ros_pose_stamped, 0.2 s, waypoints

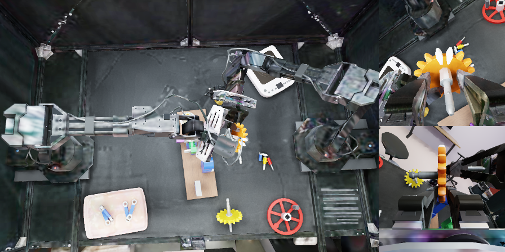R 22 -109 232, -96 18 -19, 3 80 61, 10. L -5 -107 262, -4 -79 -62, -85 34 -39, 33. Camera -158 24 1053, 23 -1 -97, -4 -100 0
right_pose: {position: {x: 0.0225, y: -0.1094, z: 0.2315}, orientation: {x: 0.182, y: -0.749, z: -0.263, w: 0.580}}
right_gripper: {position: 0.0099}
left_pose: {position: {x: -0.0054, y: -0.1067, z: 0.2616}, orientation: {x: 0.433, y: -0.788, z: 0.374, w: 0.228}}
left_gripper: {position: 0.0335}

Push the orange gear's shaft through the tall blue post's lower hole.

right_pose: {position: {x: 0.0220, y: -0.1093, z: 0.2315}, orientation: {x: 0.183, y: -0.750, z: -0.260, w: 0.580}}
right_gripper: {position: 0.0000}
left_pose: {position: {x: -0.0057, y: -0.1068, z: 0.2617}, orientation: {x: 0.434, y: -0.786, z: 0.377, w: 0.230}}
left_gripper: {position: 0.0000}
